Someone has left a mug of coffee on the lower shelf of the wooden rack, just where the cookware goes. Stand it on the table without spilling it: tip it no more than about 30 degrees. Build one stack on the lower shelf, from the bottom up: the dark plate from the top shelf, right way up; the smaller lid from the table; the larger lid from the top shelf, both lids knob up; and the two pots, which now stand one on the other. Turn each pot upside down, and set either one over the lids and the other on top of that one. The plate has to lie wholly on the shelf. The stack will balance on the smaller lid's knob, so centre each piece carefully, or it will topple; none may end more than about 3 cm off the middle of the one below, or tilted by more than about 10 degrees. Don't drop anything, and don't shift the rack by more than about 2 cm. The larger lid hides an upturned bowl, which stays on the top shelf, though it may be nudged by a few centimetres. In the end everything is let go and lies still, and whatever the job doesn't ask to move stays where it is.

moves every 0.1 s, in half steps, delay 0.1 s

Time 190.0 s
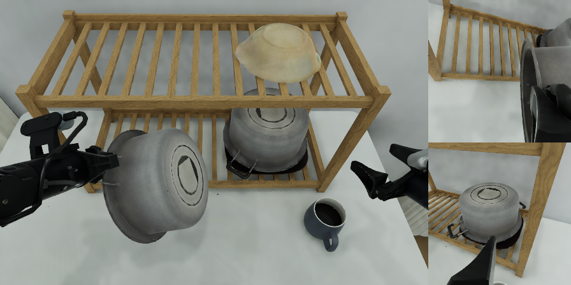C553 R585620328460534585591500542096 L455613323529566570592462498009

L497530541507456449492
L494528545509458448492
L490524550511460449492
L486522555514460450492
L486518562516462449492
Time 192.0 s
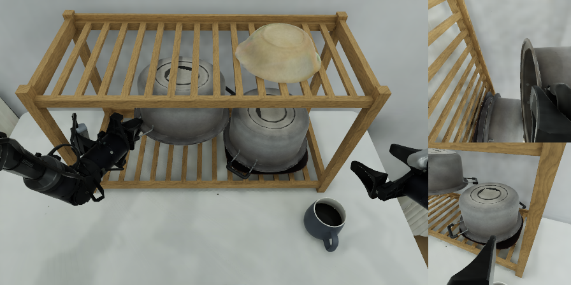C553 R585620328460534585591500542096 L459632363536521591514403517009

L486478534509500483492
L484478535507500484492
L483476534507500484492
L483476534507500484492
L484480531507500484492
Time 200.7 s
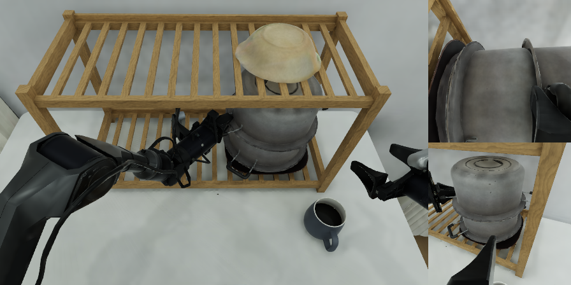C553 R585620328460534585591500542096 L515638373563510577514401501011

L498520497496502505500
L497530495496502509492
L495530496496500509491
L495530496495500508495
L495528496495500508500
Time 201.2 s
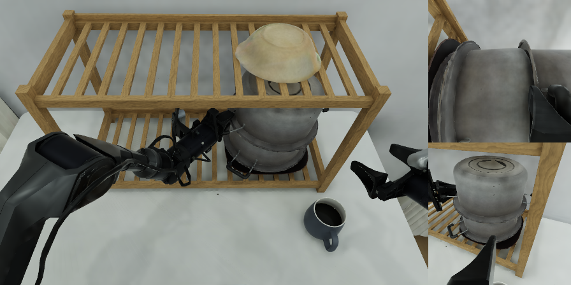C553 R585620328460534585591500542096 L515636373564509577512401501014

L495526496494500506500
L495526496496500505500
L497522495496500505512
L500520496496500505512
L498514497497500502506
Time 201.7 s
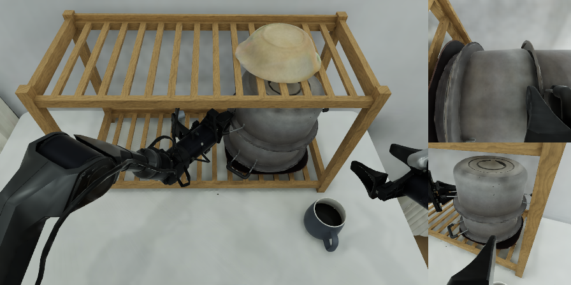C553 R585620328460534585591500542096 L514638373563510577514401502022

L499508498
L499506498
L501506497
L483506487495500503500
L468506475491500505500
L454502467491500508500
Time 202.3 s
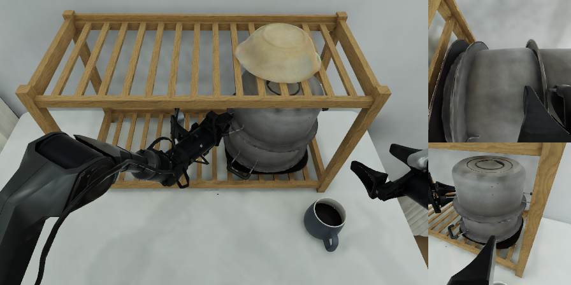C553 R585620328460534585591500542096 L513640371563513576516401504025

L449490465492500507500
L444474461493496504509
L442462453492492502509
L460460468497492499505
L468452463496488498512
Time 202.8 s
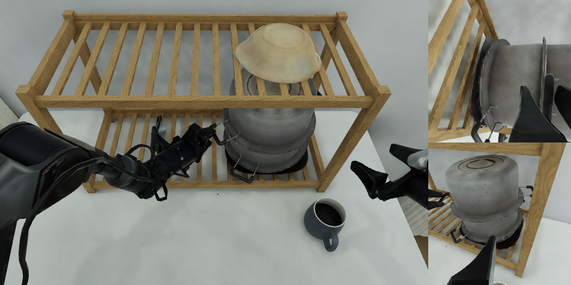C553 R585620328460534585591500542096 L502643362561526575523404514033

L466448455496484498511
L466448448495482499506
L470452450495482499511
L473456455496484498510
L477460462496486498505
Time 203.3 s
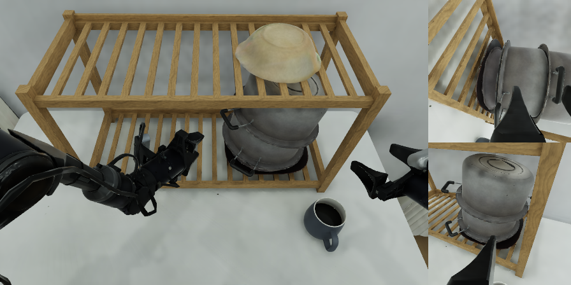C553 R585620328460534585591500542096 L494637350552533579523406524052

L483464471499488498500
L487466478499490498500
L490468483501492497506
L492472486501492497506
L494472490502494496500
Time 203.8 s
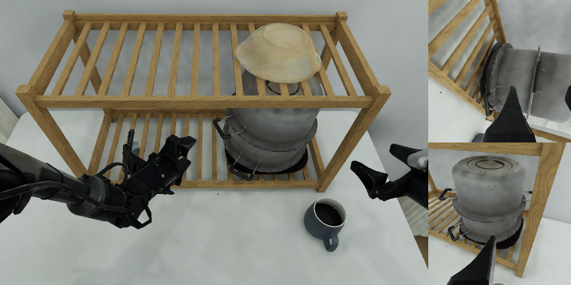C553 R585620328460534585591500542096 L490634343546537580522407530058

L494474490503494498500
L494474490503494498500
L496474489501494497500
L499474494
L500476500
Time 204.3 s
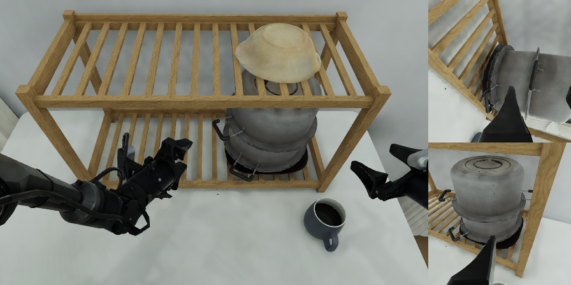C553 R585620328460534585591500542096 L488633341544539581522408532060

L502478503505498497500
L504480502505500497500
L504480502505500497500
L504480502505500497500
L504482502505500497500
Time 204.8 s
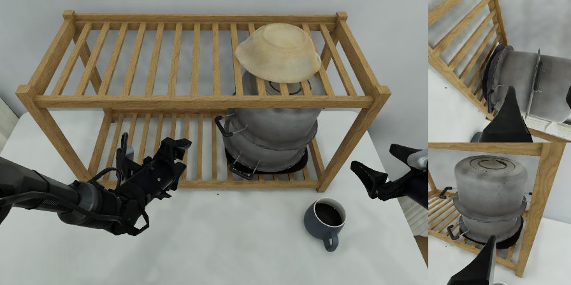C553 R585620328460534585591500542096 L488632340543539581521408533060

L502488503
L502490503
L499492503
L499494503
L501496502
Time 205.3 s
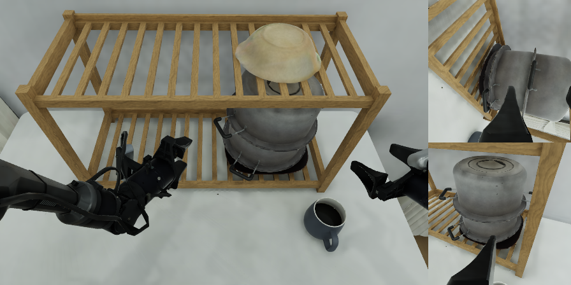C553 R585620328460534585591500542096 L488631340543538582521407532060

hold
hold
hold
hold
hold
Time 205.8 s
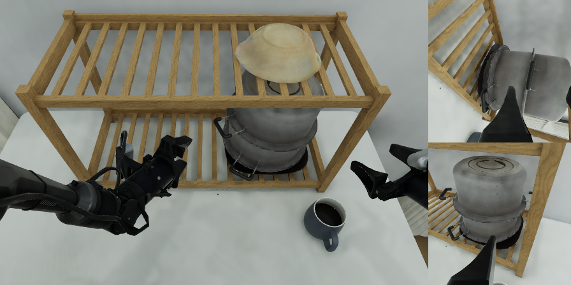C553 R585620328460534585591500542096 L488630340543537582520407531060

hold
hold
hold
hold
hold
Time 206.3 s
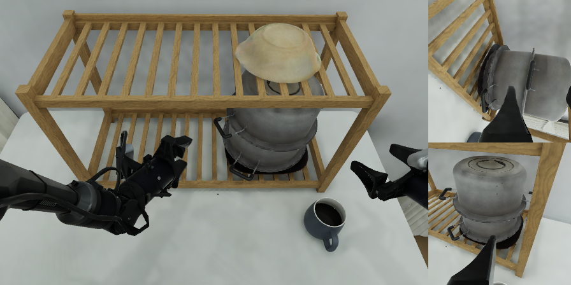C553 R585620328460534585591500542096 L488630340543537582520407531060

hold
hold
hold
hold
hold
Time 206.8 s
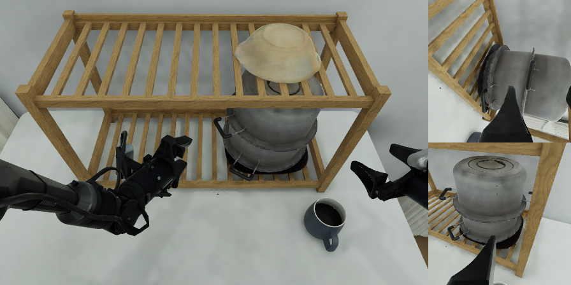C553 R585620328460534585591500542096 L488630340543537582520407531060

done
